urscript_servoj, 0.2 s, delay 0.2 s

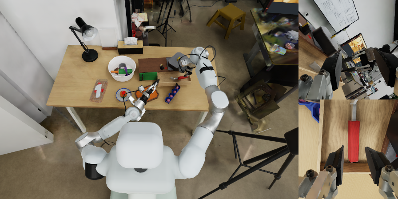R joints 37 58 -70 42 11 5 -76, 720 -299 137, 24 10 -97, 93 26 26, 32. L joints 31 -63 24 -104 -98 -19 -9, 596 -84 214, 81 -56 17, -38 -28 88, 43. Camera -146 -24 1243, 50 -1 -87, 2 -100 2
servoj([0.6493, 1.0146, -1.2251, 0.7389, 0.1904, 0.0949, -1.3284]) # right
rq_move(171) # right
servoj([0.5336, -1.0927, 0.4205, -1.8144, -1.7187, -0.3251, -0.1651]) # left
rq_move(144) # left

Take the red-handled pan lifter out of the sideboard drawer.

servoj([0.6367, 1.0253, -1.2329, 0.7236, 0.1944, 0.0999, -1.3098]) # right
rq_move(170) # right
rq_move(145) # left
